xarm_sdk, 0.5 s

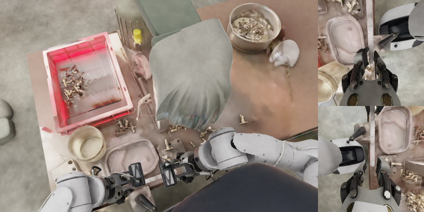R 260 -40 135, 10 58 -81, 98 -18 0, 29. L 285 116 113, -9 -47 -88, -98 17 1, 13. Camera 203 42 937, 34 -17 -92, -45 -89 0
right.set_servo_cartesian([259.9, -40.2, 135.0, -179.9, -35.8, 79.8])
right.set_gripper_position(203)
left.set_servo_cartesian([285.4, 115.5, 112.9, 179.5, -28.4, -99.8])
left.set_gripper_position(95)

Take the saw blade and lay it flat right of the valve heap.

right.set_servo_cartesian([265.2, -20.2, 108.4, -179.8, -35.8, 81.2])
right.set_gripper_position(169)
left.set_servo_cartesian([285.3, 115.5, 112.9, 179.5, -28.5, -99.8])
left.set_gripper_position(0)
